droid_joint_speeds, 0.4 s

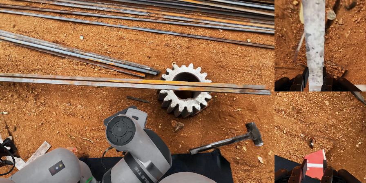R joints 29 -13 31 -171 8 156 17, 175 13 77, 3 -8 -100, 57 -82 8, 35. L joints 45 -6 36 -168 16 145 4, 34 478 56, -13 -26 -96, 88 -47 0, 32. Camera 112 -5 860, 33 5 -94, 16 -99 0

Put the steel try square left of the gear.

[0.06, -0.11, -0.04, 0.01, 0.07, -0.12, -0.05, 1.00, -0.04, 0.00, -0.03, 0.00, -0.04, 0.00, -0.03, 1.00]
